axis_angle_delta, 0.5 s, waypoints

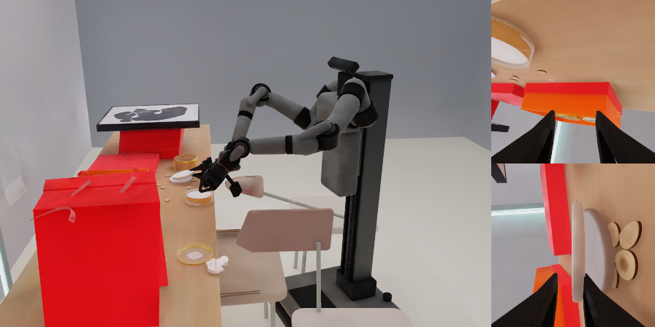R 550 -286 46, 75 -62 -25, -19 16 -97, 21. L 599 94 132, 44 -51 -74, 62 77 -16, 35. Camera 992 1643 804, -32 -88 -34, -94 34 0

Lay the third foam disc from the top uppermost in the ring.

right position: 0.0 0.0 -0.1; rotation: -0.33 0.19 0.92 0.2; gripper: 0.4
left gripper: 3.6
